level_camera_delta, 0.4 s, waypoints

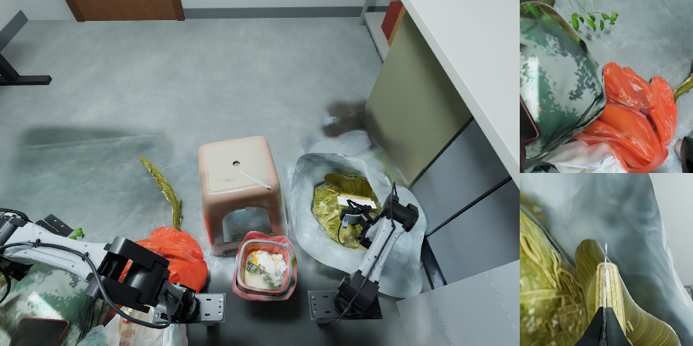R 394 1075 548, -38 23 90, 15 -94 30, 1. L -557 674 220, -42 87 27, 54 -1 84, 97. Camera 1297, 0 84 55, 100 0 0

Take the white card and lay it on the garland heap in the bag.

R500525487513485493499 L457509454498487498501
